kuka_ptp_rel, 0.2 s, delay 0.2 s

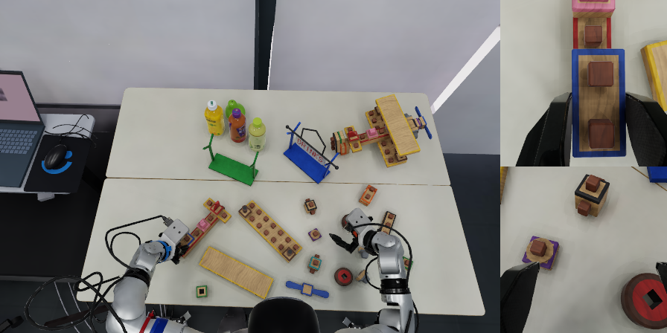R joints -26 -47 2 6 16 36 55, 326 -205 78, 54 53 -65, 70 -71 -1, 82. L joints 86 121 58 8 -78 9 -30, 269 267 67, 39 -32 -86, -63 -77 1, 31. Camera 41 49 1048, 44 2 -90, 2 -100 -2

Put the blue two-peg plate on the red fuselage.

R: GRIP(81.4)
L: PTP_REL {A1 0.53, A2 0.61, A3 0.00, A4 0.65, A5 -0.29, A6 -0.49, A7 0.07}
L: GRIP(16.3)
